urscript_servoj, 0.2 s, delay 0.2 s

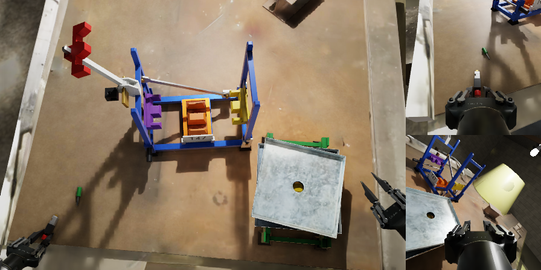R joints -91 -29 -14 120 21 37 45, 388 -331 222, 82 49 -30, 55 -53 64, 31. L joints -18 38 108 -104 -52 -4 20, 206 509 16, 63 -18 -76, -28 -96 0, 28. Camera 156 56 1149, 32 3 -95, 8 -100 0
servoj([-1.5946, -0.5113, -0.2443, 2.0926, 0.3634, 0.6436, 0.7846]) # right
rq_move(177) # right
servoj([-0.3198, 0.6604, 1.8911, -1.8143, -0.9096, -0.0719, 0.3486]) # left
rq_move(185) # left

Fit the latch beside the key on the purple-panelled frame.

rq_move(178) # right
servoj([-0.2989, 0.6736, 1.8560, -1.8320, -0.9127, -0.0553, 0.3606]) # left
rq_move(255) # left
